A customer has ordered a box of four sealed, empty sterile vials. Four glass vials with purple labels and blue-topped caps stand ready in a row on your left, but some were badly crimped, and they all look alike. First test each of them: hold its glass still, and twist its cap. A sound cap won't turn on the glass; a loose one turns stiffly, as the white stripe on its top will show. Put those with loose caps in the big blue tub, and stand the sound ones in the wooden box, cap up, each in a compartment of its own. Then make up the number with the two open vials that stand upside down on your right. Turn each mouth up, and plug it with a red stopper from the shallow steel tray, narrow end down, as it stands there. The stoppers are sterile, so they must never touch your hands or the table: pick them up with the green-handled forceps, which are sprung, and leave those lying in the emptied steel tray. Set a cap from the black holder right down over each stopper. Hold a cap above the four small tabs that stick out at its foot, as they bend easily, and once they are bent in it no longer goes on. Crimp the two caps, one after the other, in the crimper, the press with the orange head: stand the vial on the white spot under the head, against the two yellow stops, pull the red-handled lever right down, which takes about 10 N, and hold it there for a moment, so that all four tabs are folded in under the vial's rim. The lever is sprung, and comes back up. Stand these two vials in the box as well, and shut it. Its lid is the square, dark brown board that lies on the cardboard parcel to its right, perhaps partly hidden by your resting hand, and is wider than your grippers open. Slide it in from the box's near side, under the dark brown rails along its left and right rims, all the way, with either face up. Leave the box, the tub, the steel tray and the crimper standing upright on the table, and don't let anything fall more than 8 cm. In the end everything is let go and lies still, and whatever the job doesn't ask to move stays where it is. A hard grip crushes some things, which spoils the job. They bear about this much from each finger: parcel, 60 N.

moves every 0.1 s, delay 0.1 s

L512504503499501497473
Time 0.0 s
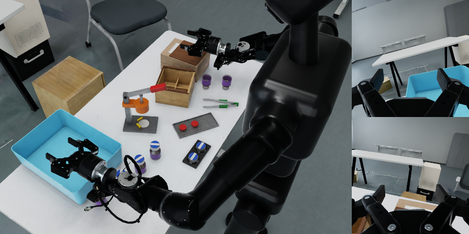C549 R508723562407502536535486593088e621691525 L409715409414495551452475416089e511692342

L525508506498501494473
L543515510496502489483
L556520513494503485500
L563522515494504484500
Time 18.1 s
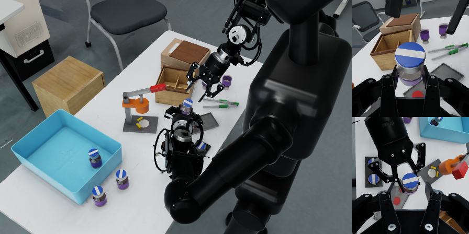C549 R518717465449583479424467556056e581623515 L512736470509538592405477519042e509695350

hold
R496509498
R491517497499499500500
R489522496
R489523495
R494514496500500500495
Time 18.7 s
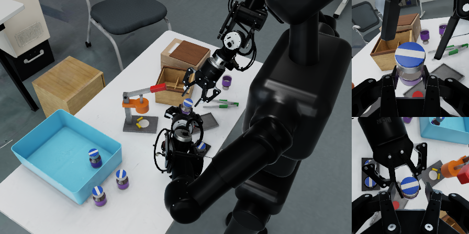C549 R514723464449583478424468556056e576626514 L512736470509538592405477519042e509695350

R499506499500500500495
R499502500500500500490
R500501500500500500490
R500501500500500500490
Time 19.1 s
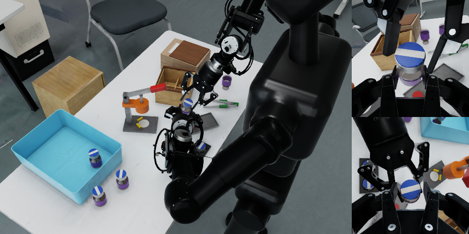C549 R513726463449583478424468556047e574629513 L512736470509538592405477519042e509695350

R500501500500499500490
R501501500501494498490
R501501500502489496490
R501500500503483494490
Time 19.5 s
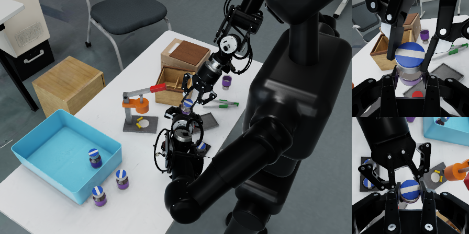C549 R513726463451584476420469551037e574628513 L513737470509538592404477519042e509695350

R501500500504479492495
R501500500504478492495
R500500500504478493495
R500500500504481494505
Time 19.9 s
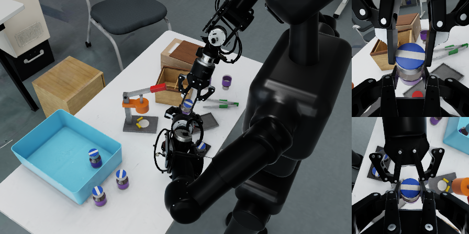C549 R514726463470590468406476523037e572626510 L513737470509538592404477519042e509695350

R500500500504484494500
R500500500502491497500
R500500499501497500500
hold
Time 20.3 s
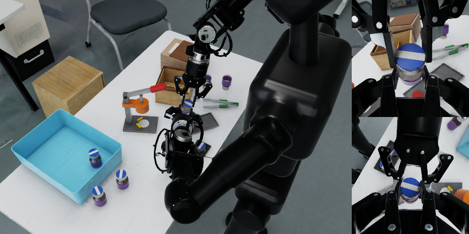C549 R514726463481592467402482505037e569626506 L512737470509538592404477519042e509695350

hold
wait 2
L500499500500500500520
L500499500500500500520
L500500500500500500517
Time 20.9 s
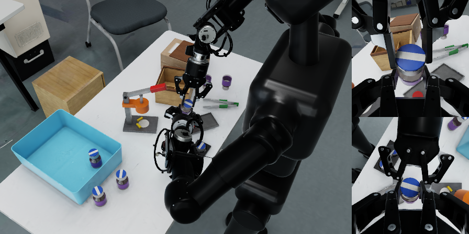C549 R514726463481593467402481504036e569626506 L512736470509538592405477519051e509695350

L499503498
L500503498
L500502499
L500502499
L498497487
L497492475
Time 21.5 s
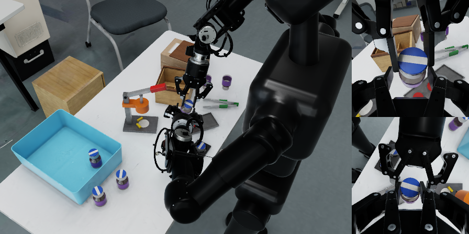C549 R514726463481593467402482504036e569626506 L513735469509538592405477519061e509694348

R495499512497510500500 L486494461498494499500
R490498523494520501500 L476499451496488496500
R487498536492530502500 L467508446493481494500
R487497541491535502500e521504524 L462514446492477493500
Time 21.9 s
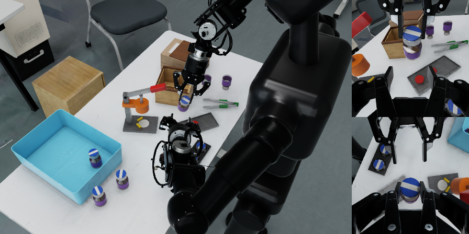C549 R510725469473590467405481525036e572627510 L506734453500541591402482508061e512687336

R486497545491537502500 L462517446492477492500
R486497544491537502500 L462517446493478492500
R486498543490536502500 L462517447493479493500
R486499542490536503500 L461519448493480494500
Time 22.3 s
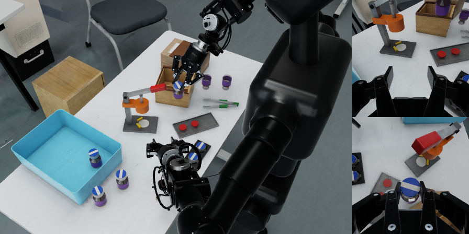C549 R504724487454585475433485572036e580630519 L490740432476551583403494476061e518679324

R486501543491536503500 L461520449494482495500
R487503543491536502500 L461521449494483495500
R486508543490536502500 L462523450495485495500
R485512543491536503500e499525509 L463523453496488496500
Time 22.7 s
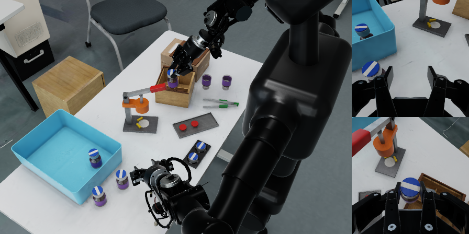C549 R497724505441581493481495598036e583635524 L474749411461560570412499452061e521673320

R488514535493529502500e497525507 L471518464497491498500
R492515525493522502500 L479511475498494499500
R495509512496512501500 L491505489499497499500
R499504502499503500500 L497501498
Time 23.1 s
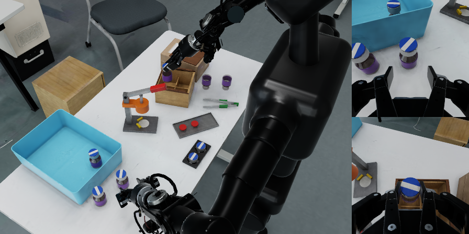C549 R493729519439579508520505598036e582643526 L464756397456565562418500442061e521672319

R499500498
hold
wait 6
R501511499 L495506506
R502523500501500502500 L491513512
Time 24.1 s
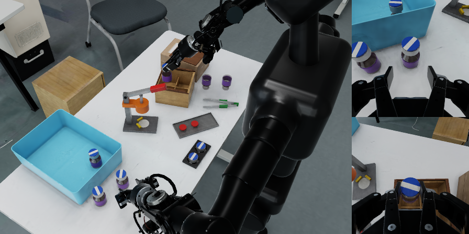C549 R492730519439578509521505598036e582644526 L463756397456565562419500442061e521674320

R503534500 L488517518
R503539500 L488519520
R502538500e494529499 L488518520
R502537500e495529498 L489518519
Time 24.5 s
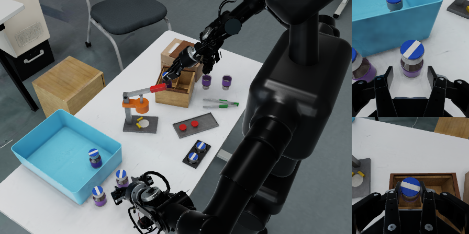C549 R492742519437577510521505598036e579652525 L458763404455565562419500442061e518682325

R502528500 L493511512500500500460
R501518499 L498505506500500500460
R500509501500500500514 L499503501500501500460
R500505501500500500510 L500502499500501500460
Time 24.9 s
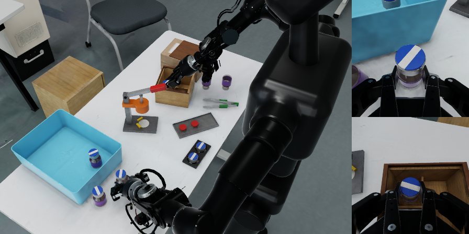C549 R493752519437577509521505598038e578659524 L456766408456564562419500442042e517687330

R501503501500501500506 L501502498499500500460
R501502500 L501502499499500500460
R502502500 L501502499
R502502500 L501502499
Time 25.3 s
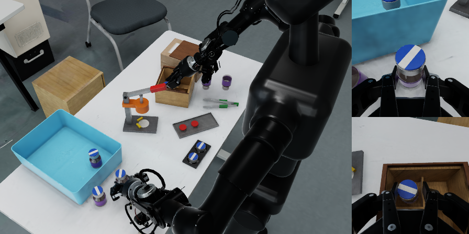C549 R492753519437577510521505598046e578660524 L455766409456564563419500442042e517687330

R502502500 L501502499
L501502499
L501502499
L501502499
R504488500 L502490500
R508477499 L503478501
R511463491503494500510 L514471517502507503490
R515457481505488500510 L525472531504513506490
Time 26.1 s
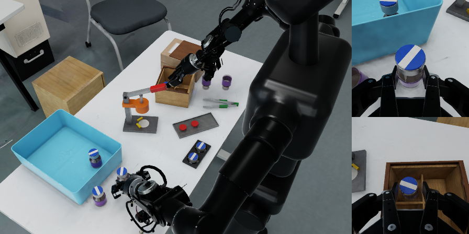C549 R496747517438578509520504598048e580655526 L458762410457565563417500444042e517684328

R518462465508479500506 L537476543506516506490
R519470454512472500500 L542478547507518506490
R520474448512469499500 L544478550507519506490
R520474448512469499500 L544478551507518507490
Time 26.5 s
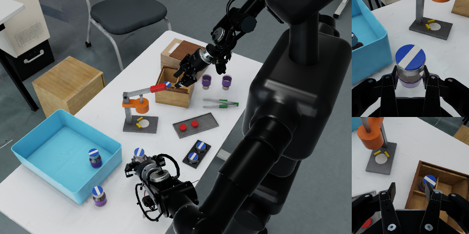C549 R503734501437578498486491599056e584643527 L473753426468557576407495464042e516684329

R520474448513470499500 L544477552507518507490
R520474448513470499500 L545477552507519506490
R519475447512469499500e497479489 L544477551507519506490
R519475448512470500500e495478485 L544477551507519506490
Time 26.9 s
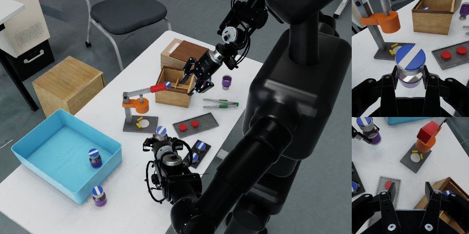C549 R513724480443581486445475580056e584633523 L491746446485548586401488490042e513688335

R514480460509477500500 L544477550507519506490
R509486472506483500500 L544477550507518506490
R503493487503492500500 L533482538506513505490
R501497495 L523486527505510503490
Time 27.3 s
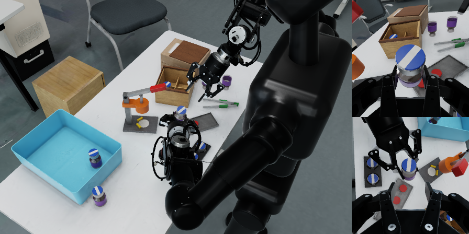C549 R518718466449583479425468557056e582626518 L508738465504541591403479514042e510693346

Re499493494 L510493513502505502490
Re499493495 L503495506
L500497502
L500496502
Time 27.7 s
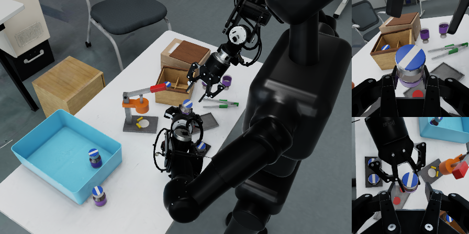C549 R518717465449583479424467557056e582624517 L512737470509539592405477520042e508694350

L500496501
L501497501
L500498501
hold
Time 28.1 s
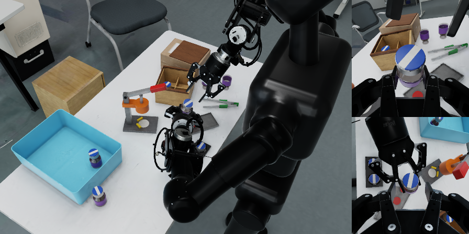C549 R518717465449583479424467556056e581625516 L513736470510539592405477520042e508694350

hold
R495509499
R490518497499500501500
R488522497
R489522496
R492514497500501500495
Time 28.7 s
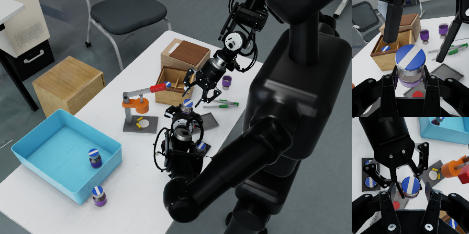C549 R514723464448583478424467556056e577628515 L513736470509539592405477520042e508694350

R497507499500501500495
R498502500500500500490
R499501501500500500490
R499501501500500500490
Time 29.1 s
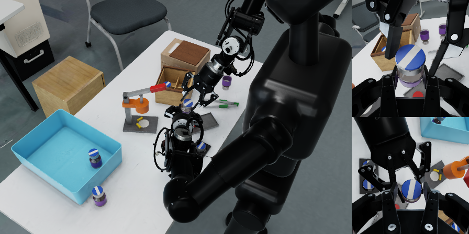C549 R513726463448583478424467557047e574631514 L512736470509539592405477520042e508694350

R499500501500500499490
R499500501501495498490
R501501500502490496490
R501501500503484494490
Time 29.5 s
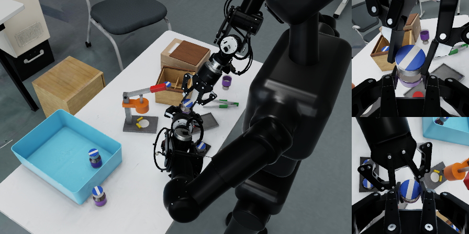C549 R513726463451584477421468552037e574630514 L513736470509539592405477520042e508694350

R501500500504479492495
R501500500504478492495
R501500500504478492495
R500501500504480493505
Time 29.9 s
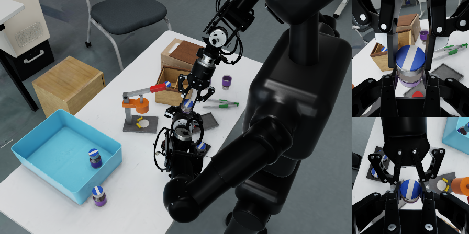C549 R513726463469590469406475524037e573627511 L513736470510539592405477520042e508694350

R500500501504483494500
R500500500502491497500
hold
hold
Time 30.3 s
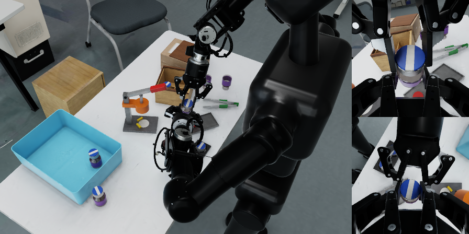C549 R514726463481592467402481505037e569627507 L513736470509538592405477520042e508694350

hold
R500500500500500500520
R500500500500500500520
R500500501500500500514
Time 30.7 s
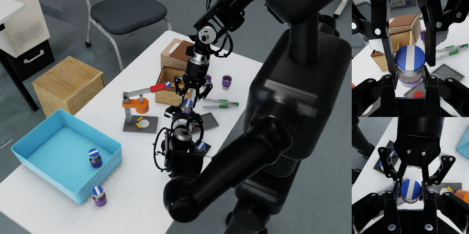C549 R514726463481592467402481505048e569627507 L512736470509538592405477519042e508694350

hold
hold
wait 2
R502489504
R505478508
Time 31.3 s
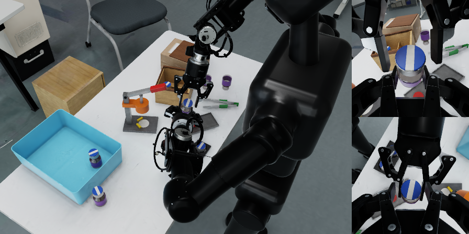C549 R514726463481593467402481504056e570627507 L512736470509538592405477519042e508694350

R505477507498512505500 L487500492499495498490
R505482504496522508500 L474501484498490497490
R509489501495527509500 L454502471496483496490
R508493499495530511500 L443502463495479494490
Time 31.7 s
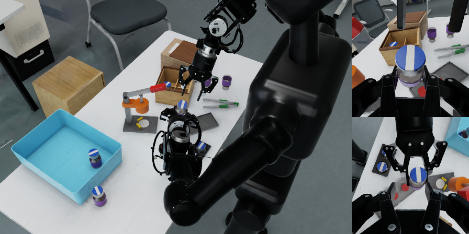C549 R516719466467589470407474527056e578622512 L505735466502540592402480510042e509693346

R509498498496523508500 L436502460495477494490
R509500497497517505500 L437503459495477493490
R504500498499509503500e499498498 L438503459495477493490
R503501498e499495496 L437503459494476494490
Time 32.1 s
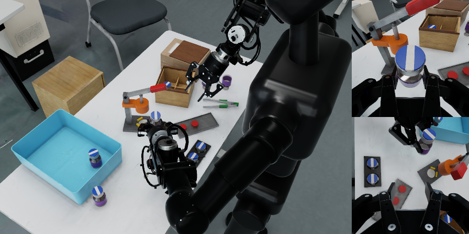C549 R518717465449583479424467556056e582624516 L480736450477547585403491479042e511688338

L437502459495476494490
L437501459495477494490
L437501458494477494490
L437499460495477494490
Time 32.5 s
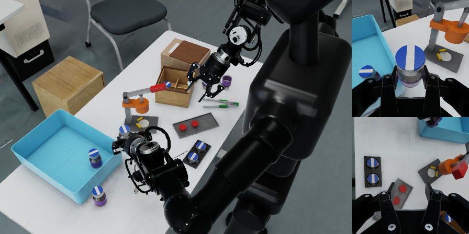C549 R518717465448583480424467556056e581623515 L455737433456557569415498448042e511685335

L437499462496477495490
L438500462496477494490
L448509471495482493490e482493522
L455516478494486493490e480491528
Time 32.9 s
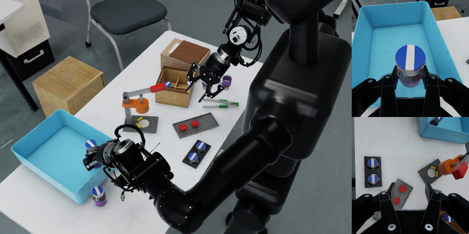C549 R518717465448583480424467556056e581623515 L430739417443566548436500423042e507684340

L467530489492492492490
L476539497492496491490
Re500496497 L485543503492499490490
Re500495496 L487540504493500491490
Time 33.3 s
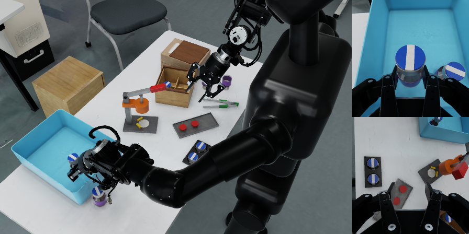C549 R518717465448583480424467556056e581623515 L418753412447578534444499417042e500683355

L493527504496500496490
L498516503
L500508501
L500503499
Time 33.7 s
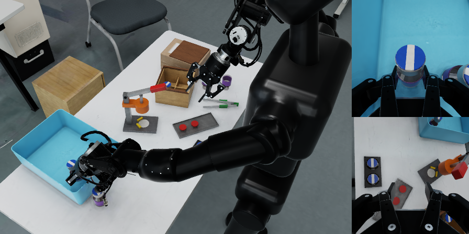C549 R518717465448583480424466556056e581622514 L415763413452582531444498417042e498684370

hold
hold
L499500500500500500514
L499500500500500500510
L500500500500500500508
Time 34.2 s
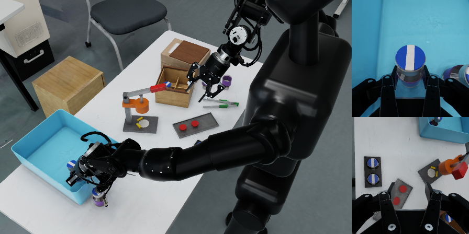C549 R518717465448583480424467556056e581622514 L415763413452582531444498417047e498684370

hold
hold
L500501498
L504488496
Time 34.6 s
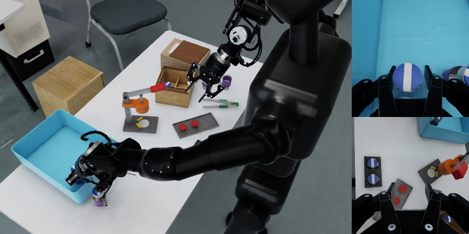C549 R518717465448583480424467556056e581622514 L415763413452582531444498417051e498684369

L509474494
L513454489
L517442485
L522451475503505503510
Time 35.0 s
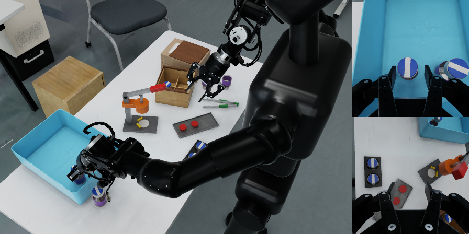C549 R518717465448583480424467556056e581622514 L420750411452582531444499417051e499680355

L528466464505511506510
L535496451506513507507e530468435
L538517447507515508500e534471446
L539535445505515506500
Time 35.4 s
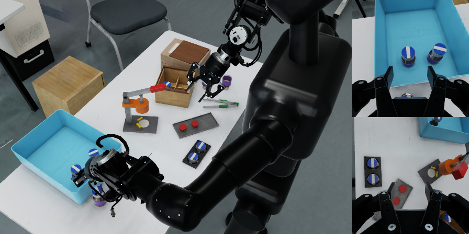C549 R518717465448583480424467556056e581622514 L432739399451573548431501428061e507670332

L536540450506513506500
L527537463504509503500
L518531475501505501500
L507515491
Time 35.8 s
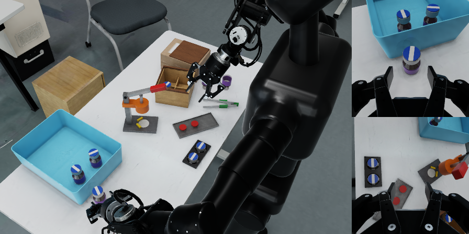C549 R518717465448583480424467556056e581622514 L444753382455565561419500441061e515668323

L504507497
hold
hold
L495506508
L491513514
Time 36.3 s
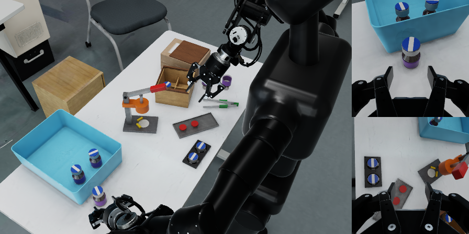C549 R518717465448583480424467556056e581622514 L445756381456565562419500442061e515671323

L489517520
L488519521
L488518521
L488518521
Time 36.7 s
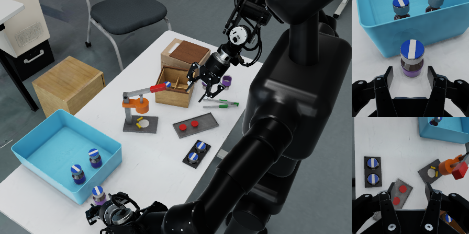C549 R518717465448583480424467556056e581622514 L441763387455565562419499442061e512678329

L493511514501500500460
L498504508501500500460
L499501502500500500460
L499501501500500500460
